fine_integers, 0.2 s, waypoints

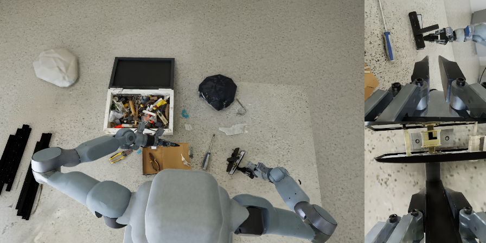R 226 -395 42, 17 43 -89, 86 -50 -8, 22. L 307 41 309, 1 -89 -46, -26 -45 86, 12. Camera 60 12 1502, 31 1 -95, 6 -100 1
22615,-39512,4199,-24318,-13721,-5292,2183,30707,4068,30857,20367,-2586,1702,1214

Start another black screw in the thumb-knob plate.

22591,-39526,3670,-24312,-13718,-5275,0,30709,4073,30856,20350,-2595,1689,1213
